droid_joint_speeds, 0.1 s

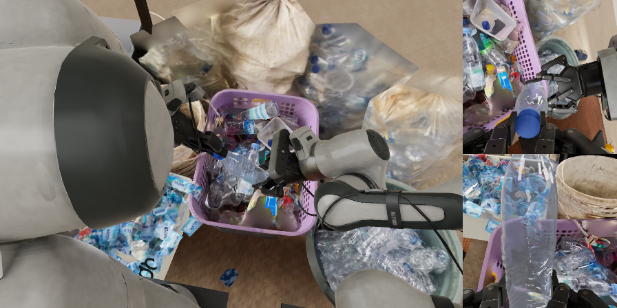R joints -68 62 54 -148 -62 168 -54, 383 29 458, 0 65 -76, 100 1 1, 51. L joints -12 2 28 -150 -54 122 72, 384 138 572, 1 -70 -71, -26 -69 68, 32. Camera 31 40 1287, 44 8 -89, 18 -98 0

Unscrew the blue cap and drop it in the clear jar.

[0.00, 0.00, 0.00, 0.00, 0.00, 0.00, 0.00, 0.88, 0.00, -0.04, 0.02, -0.01, 0.09, -0.05, -1.04, 1.00]
